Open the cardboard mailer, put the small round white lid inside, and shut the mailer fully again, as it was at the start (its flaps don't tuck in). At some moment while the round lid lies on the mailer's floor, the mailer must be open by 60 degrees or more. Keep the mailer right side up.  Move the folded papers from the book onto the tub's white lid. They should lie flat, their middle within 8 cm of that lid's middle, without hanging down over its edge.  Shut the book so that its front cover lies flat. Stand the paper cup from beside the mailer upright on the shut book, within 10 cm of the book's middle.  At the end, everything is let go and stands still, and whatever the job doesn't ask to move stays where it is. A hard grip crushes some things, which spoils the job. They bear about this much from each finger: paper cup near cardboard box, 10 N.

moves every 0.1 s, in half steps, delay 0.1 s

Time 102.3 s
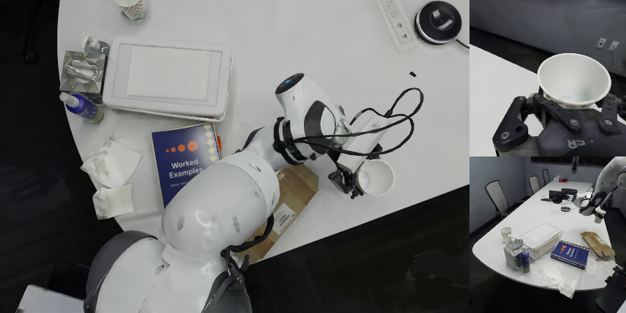C583 R584712259566550445436500423079e477611220

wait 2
R479500501498498501500
R462500504498494501500
R432502506498488501500
R409500507500484500500
R416496503503486501500
R408490498503484501500
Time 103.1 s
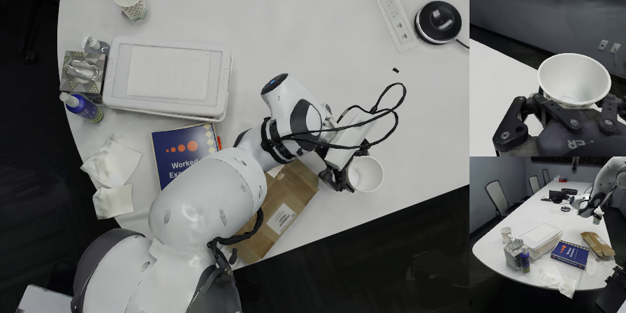C583 R577714262569549447440499420079e473609221

R406486495504484502500
R399488492505482504500
R420488488503486505500
R415488486503486505500
R411490489505486504500
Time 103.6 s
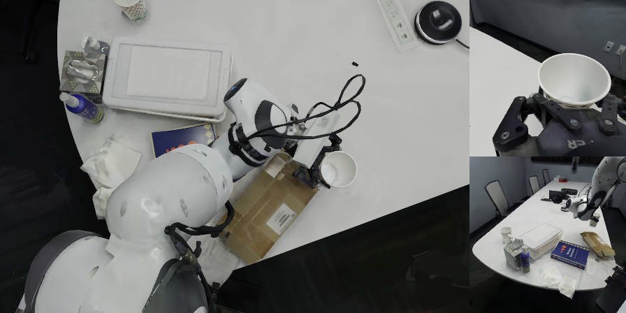C583 R563714265575548453448499415079e463602222

R401492491505482504500
R417492490505486504500
R411492489503486505500
R407492489504484507500
R398492490504482507500
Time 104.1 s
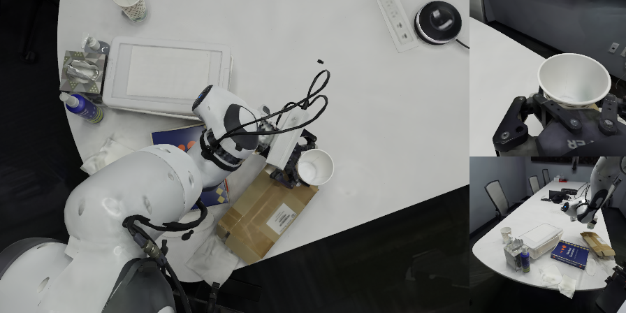C583 R548714266579547461456499410079e454595222

R416492488504486507500
R410494487504486507500
R405496490504484507500
R395496492504482507500e471440474
R413496487504486507500e479446475
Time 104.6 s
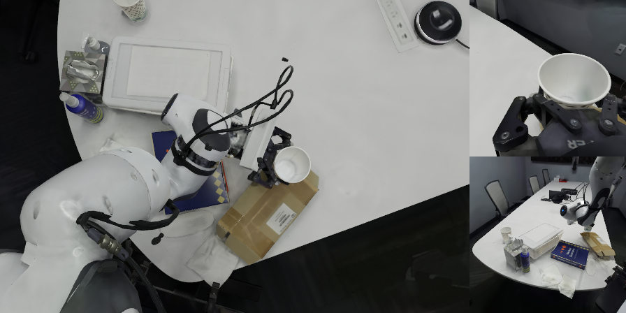C583 R533714269583547469465499406079e447590220

R410494487504486507500
R409490485502486506500
R397490488502484506500
R414490485502486506500
R411490484502486503500
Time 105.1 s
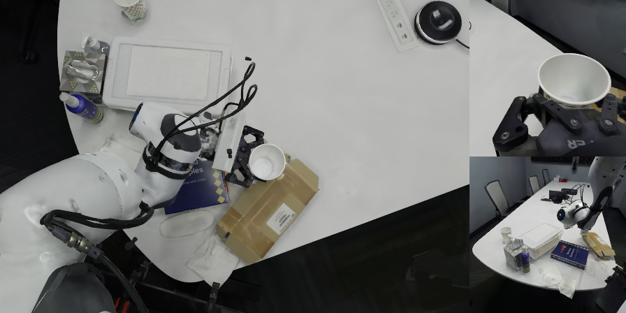C583 R520715270584548476474499404079e442587219

R408490484502486503500
R399490487502484503500
R418488484502488503500
R415486484502486503500
R413486483499484503500
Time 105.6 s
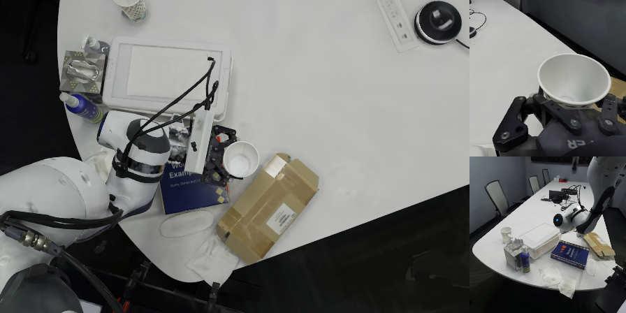C583 R504715273586549485483500401079e435584217

R402488485499482503500
R421486482499488503500
R417486483501486502500
R414486485502486503500
R407488486502484503500
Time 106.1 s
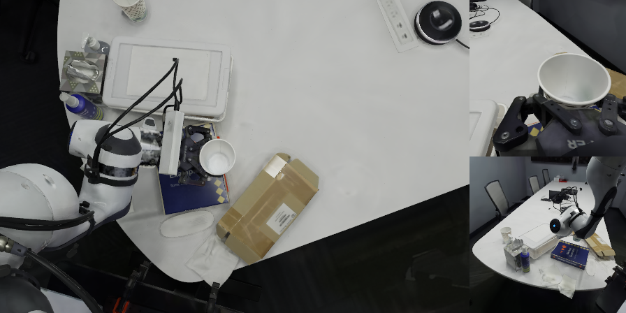C583 R491715274587549492492499400079e429583215

R405494486501484502500
R406500485501484502500
R426510482501486502500e485488488
R445518481499490503500e492496495
R468530480499494503500
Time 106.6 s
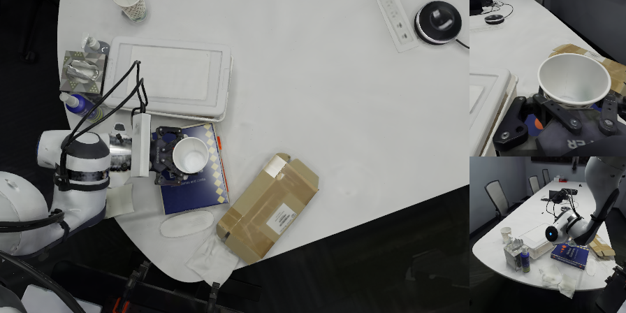C583 R475717276587549501501500400079e424582213

R485538481
R492534484
R494536487
R493538493
R491536494
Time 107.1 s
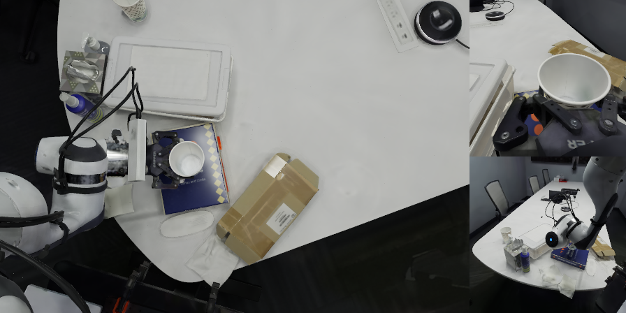C583 R473722274587549502502499400079e423585214

R490532495
R490530495
R490530495
R490532495
R490532495
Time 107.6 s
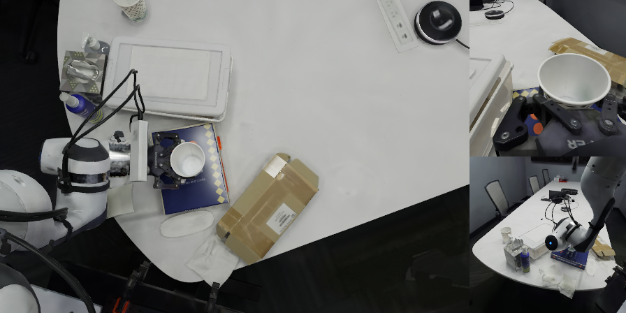C583 R473725274588548502502499400079e422588216

R490530495
R488526493
R488520493502498506500
R488516493502498506500
R488514493502498506500
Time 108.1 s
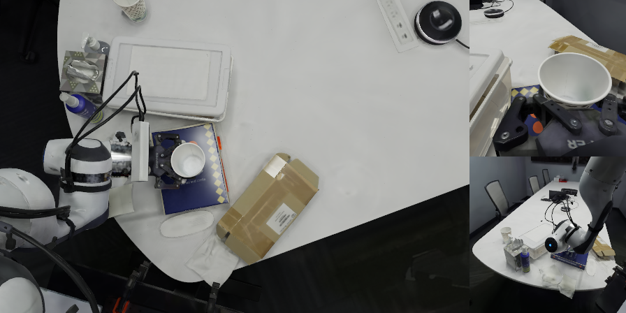C583 R473727274588548502502499400079e422590217

R488512493502498506500
R493510493
R496506491
R499502491
R500500493
